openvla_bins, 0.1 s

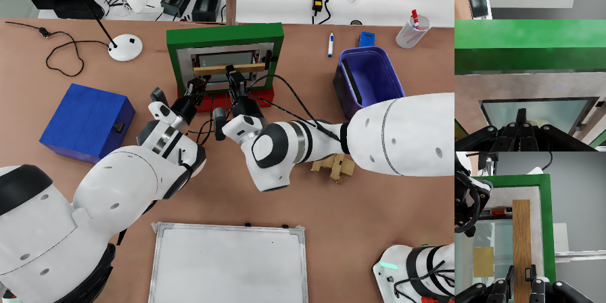R 9 -221 789, -31 -89 34, 3 -37 -93, 24. L -65 -236 899, 49 -82 29, -1 -34 -94, 1. Camera 927, 1 -38 -93

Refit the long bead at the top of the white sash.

128 128 128 128 128 128 0 128 128 128 128 128 128 0
